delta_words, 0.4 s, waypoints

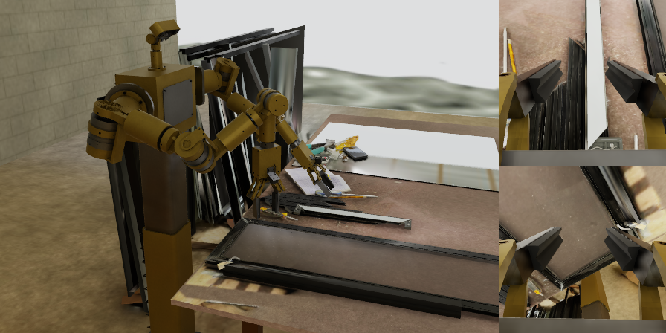R 53 691 1461, 0 100 0, -83 0 -56, 61. L 319 762 1813, 61 77 -18, -30 1 -95, 62. Camera 864, 0 34 94, 100 0 0

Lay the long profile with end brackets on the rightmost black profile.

R right 0 open 2 L left 11 up 34 away 29 tipnear 1 open 1
